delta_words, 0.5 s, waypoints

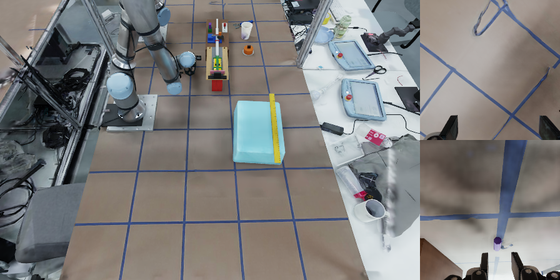R -131 960 1158, -1 61 79, -100 0 -2, 29. L -79 712 1729, 0 100 0, 63 0 -77, 87. Camera 997, -1 87 49, 100 1 0

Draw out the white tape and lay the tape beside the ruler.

R right 21 up 137 away 22 tipnear 5 tipleft 1 close 1 L open 1
